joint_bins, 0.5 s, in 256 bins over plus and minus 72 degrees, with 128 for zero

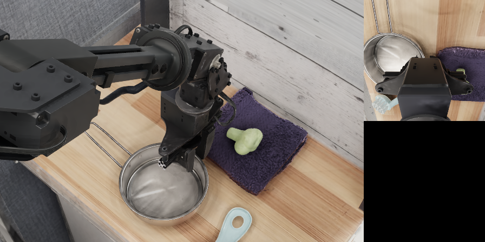R joints 9 21 19 1 54 -85, 313 45 26, -6 0 -100, 100 4 -6, 22. Camera 39 -194 600, 43 39 -81, 68 -74 0

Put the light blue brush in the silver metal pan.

126 119 126 127 140 142 109
